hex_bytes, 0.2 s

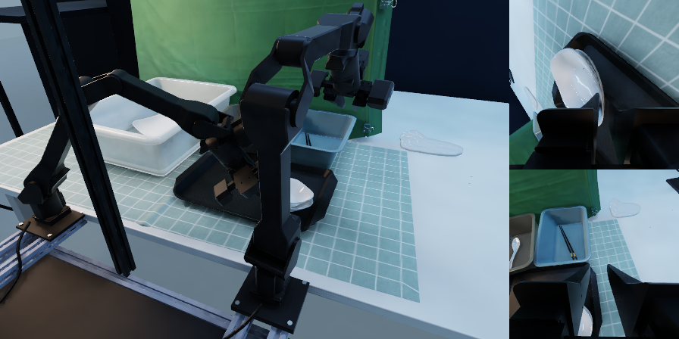R 228 276 733, 33 78 54, 85 1 -53, 26. L 22 464 633, 54 84 12, -82 55 -17, 4. Camera 533, 0 53 85, 100 1 0

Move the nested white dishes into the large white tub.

800800800800800800B2F7C27DC6A48098027FFFFF
